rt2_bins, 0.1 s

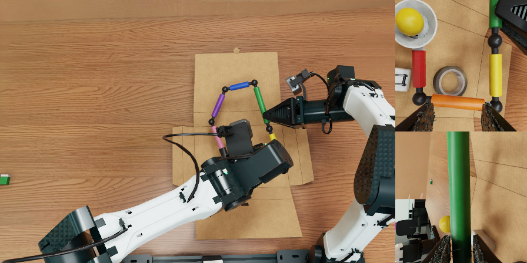R 352 -147 123, 11 92 -39, 19 -40 -90, 13. L 241 -95 153, 53 -31 -79, 14 -89 44, 33. Camera 20 33 895, 36 0 -93, -3 -100 -1

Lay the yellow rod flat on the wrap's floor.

0 128 128 128 128 129 128 255 129 123 128 129 127 128 160
